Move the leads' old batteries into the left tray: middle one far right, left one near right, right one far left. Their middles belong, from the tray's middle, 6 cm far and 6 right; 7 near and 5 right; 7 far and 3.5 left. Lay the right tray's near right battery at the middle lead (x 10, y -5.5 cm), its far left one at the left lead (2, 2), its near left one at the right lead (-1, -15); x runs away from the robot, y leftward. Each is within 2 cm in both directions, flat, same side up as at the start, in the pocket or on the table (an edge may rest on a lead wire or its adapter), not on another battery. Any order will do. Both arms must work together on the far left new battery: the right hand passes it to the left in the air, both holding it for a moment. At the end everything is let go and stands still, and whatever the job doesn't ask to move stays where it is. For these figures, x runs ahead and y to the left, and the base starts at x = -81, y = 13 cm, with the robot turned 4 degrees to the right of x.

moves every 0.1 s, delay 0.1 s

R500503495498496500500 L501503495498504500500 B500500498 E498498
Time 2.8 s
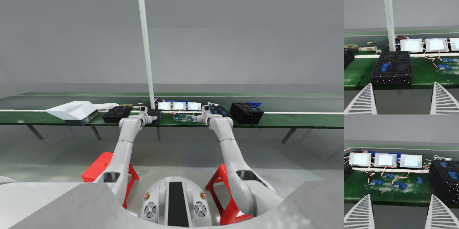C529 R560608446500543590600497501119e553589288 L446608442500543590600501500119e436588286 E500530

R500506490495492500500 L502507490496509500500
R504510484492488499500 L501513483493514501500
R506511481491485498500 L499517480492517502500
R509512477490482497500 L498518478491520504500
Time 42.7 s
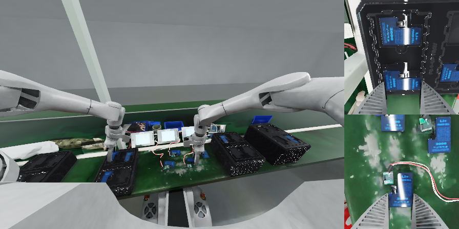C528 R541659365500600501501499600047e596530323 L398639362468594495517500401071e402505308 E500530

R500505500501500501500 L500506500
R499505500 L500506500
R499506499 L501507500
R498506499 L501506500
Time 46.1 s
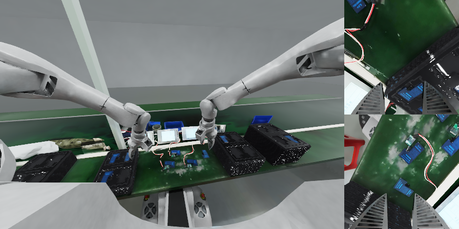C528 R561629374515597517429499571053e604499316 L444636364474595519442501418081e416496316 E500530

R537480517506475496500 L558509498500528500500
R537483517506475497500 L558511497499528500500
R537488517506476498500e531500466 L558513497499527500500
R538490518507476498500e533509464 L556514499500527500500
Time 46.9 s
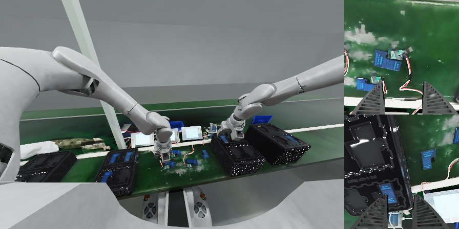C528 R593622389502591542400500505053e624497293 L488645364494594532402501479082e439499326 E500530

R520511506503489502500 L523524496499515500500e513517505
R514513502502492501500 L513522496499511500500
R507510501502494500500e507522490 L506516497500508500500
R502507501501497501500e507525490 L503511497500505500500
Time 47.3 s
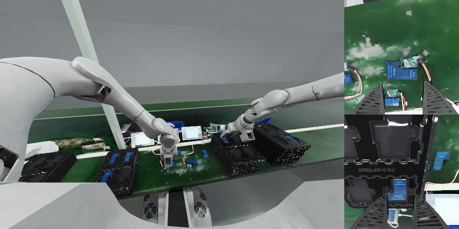C528 R600625393494588547401500487053e629504287 L497653364500595533400501499082e445504327 E500530

R502507497 L501506498
R502506496 L501503499
L501502499
L501502498
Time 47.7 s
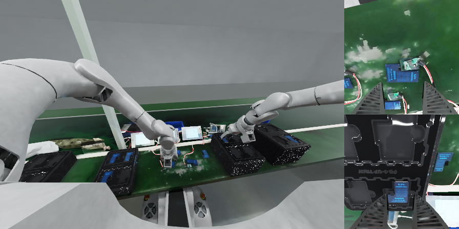C528 R601627392493588546401499485053e631510285 L497655364501595533400501501082e446505328 E500530

L501501498
hold
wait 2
R500502499 L501503499
R500504498 L501506498
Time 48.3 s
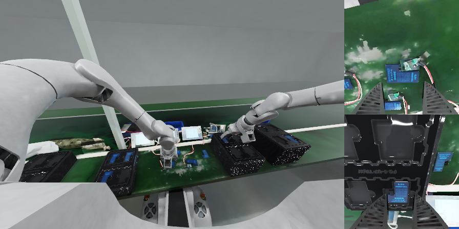C528 R601627392493588546401499486053e631510284 L497655363501595533400501502082e446506328 E500530

R499506498e503513495 L500507499
R499506499e503515495 L499506501
R501512492 L500506503
R501509494 L500504504
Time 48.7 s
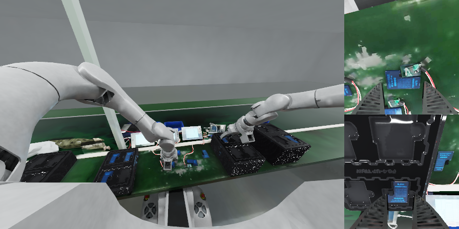C528 R601629392492588547401499486053e632514283 L497658362501595531400501503082e446508328 E500530

R500505498 L500502504
R500504500 L500502505
R500502501 L500502506
R500501502e501506498 L499501506
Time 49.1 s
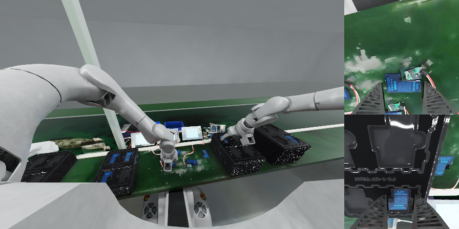C528 R601631391492589546401499486053e632515283 L497660361501595531400500503082e447509328 E500530

R500500502e501506498 L500499506
R501504496 L500498506
R501503497 L500498507
R501502498 L500498507
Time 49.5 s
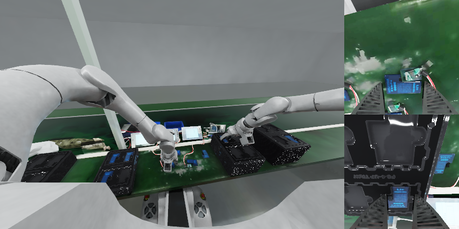C528 R600631392492588547401499486053e632516283 L497660361501595531400500503082e447509328 E500530

L500499504
L500499502
hold
hold
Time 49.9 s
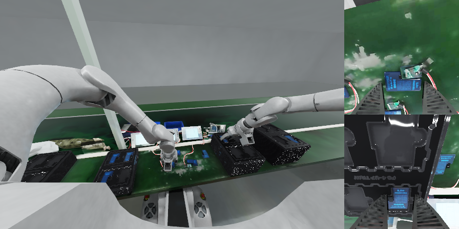C528 R601631392492588547401499486053e632516283 L497660362501595532400501502082e447509328 E500530

hold
R500500500500500500495 L500500501500500500495
R500500500500500500495 L500500500500500500495
R500500500500500500490 L500500500500500500490
R500499500500500500490 L500500500500500500490
R500499500500500500490 L500500500500500500490
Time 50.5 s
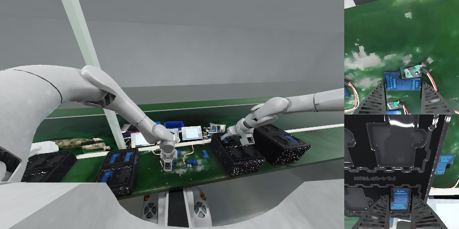C528 R601631391492588547401499486041e632516283 L497660363501595532400501502073e447509328 E500530

R500499500500500500490 L500500500500500500490
R500499501501500500490 L500500500500500500495
R500499501501500500490 L500500500500500500495
R500499501500500500495 L500500500500500500495
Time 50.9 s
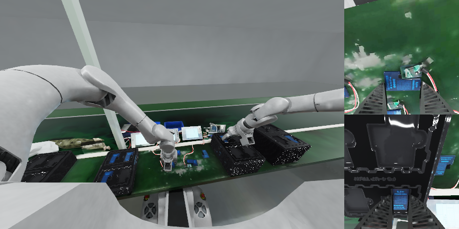C528 R601632391492588547401499485030e632516283 L497660363501595532400501502071e447509328 E500530

R500500501500500500495 L500500500500500500505
R500500501500500500495
R500500500500500500505
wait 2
R500494500 L500494500
R500488500 L500488500
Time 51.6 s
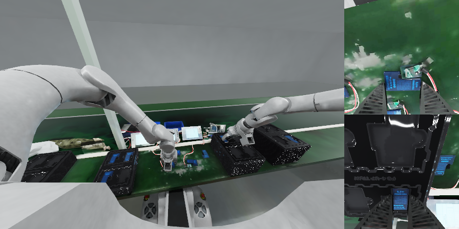C528 R601631391493588547401499485030e632516283 L497660363501595532400501502071e447509328 E500530

R494484498 L494481498500497500500
R487484495500498500500 L488477495499493501500
R474487491500493500500 L480476494500485501500
R465490489499489500500 L475477493501480500500
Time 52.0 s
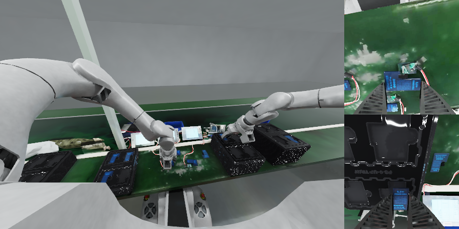C528 R597626391491588547401499483030e632515282 L494653361499595532400500495071e444505327 E500530

R456494486499485500500 L469480489500476500500
R450497484499483499500 L465480487500474500500
R447499484498483499500 L463482487501473500500
R448502483498483499500 L463483486500472500500
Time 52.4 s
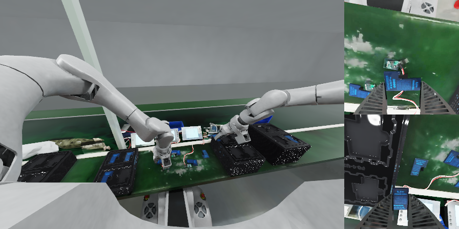C528 R580623385483589543406499465030e631512284 L482645357488595530407500463071e436502326 E500530

R449507482498482499500 L462485485500472500500
R448507483499482499500 L461488483500473500500
R448508484499483499500 L461490482500473500500
R447509483499483499500 L461490482499472500500
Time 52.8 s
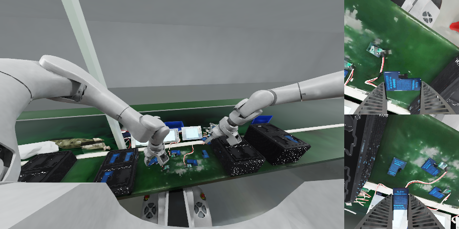C528 R560625378475590536417500444030e627508292 L468639352478594524428501431071e428502324 E500530

R448511482499483499500e484501527 L460491481499472500500
R448513481498483499500e482503528 L460492481499472500500
R450517479498483499500 L460494480499472500500
R451518480498482498500 L460495480499473501500e482494489
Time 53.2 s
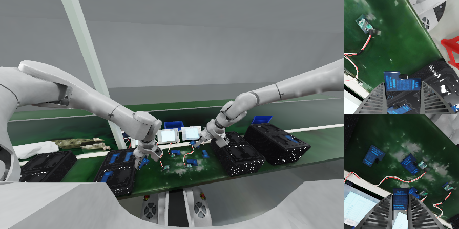C528 R539629372468590529432500426030e621508302 L452635346471595514460501409071e419504320 E500530

R450518482499482499500 L459498479499473501500e497473491
R451519484499483499500 L459494489502472501500
R458520485499486499500 L460494492503472501500e495473489
R464520487499487499500 L461496492502472501500e490481488
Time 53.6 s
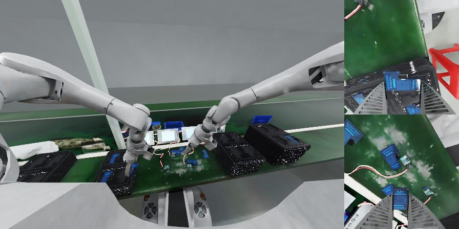C528 R521635365464591520451500413030e610509314 L439636337468595502490498400071e415500317 E500530

R475519490499491499500 L470501495502479500500
R483516494500495499500 L482506499502488499500
R491512497 L491509496500494499500
R495508500 L495509495499497500500e507496503
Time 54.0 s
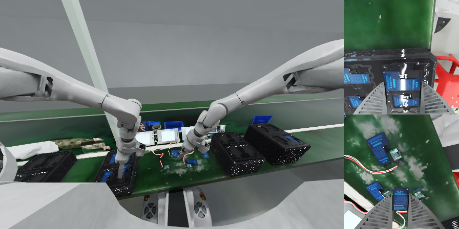C528 R512642362464592515460499408030e603512320 L428637335468595496515501401071e412497314 E500530

R498503501 L499506497e510493504
R498501502 L508501506
R498500502 L507500504
R498499502 L507501502
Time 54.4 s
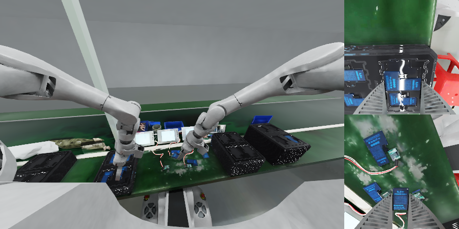C528 R512644361464592515461499408030e602513320 L425639334466594494517500401071e413497315 E500530

R499499502 L507501502
R499499502 L504501500
R499499501 L502500500
hold
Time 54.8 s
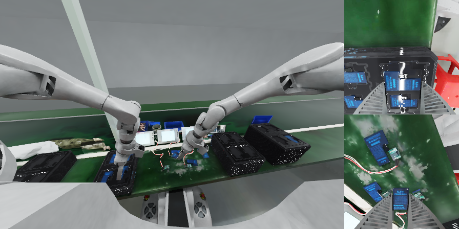C528 R512644362464592515461500408030e602513320 L427639335467594495517500401071e413497315 E500530

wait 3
L501503499
L501506499
L501507499
L501507499e512494505
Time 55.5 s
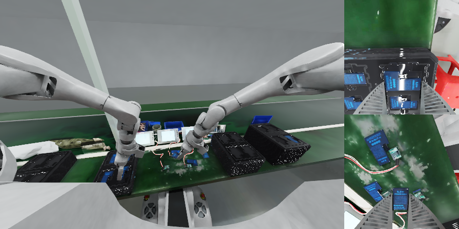C528 R512644362464592515461500408030e602513320 L427640334468594495517500401071e414497315 E500530

L501507499e516490506
L502502507
L501501506
L500503502
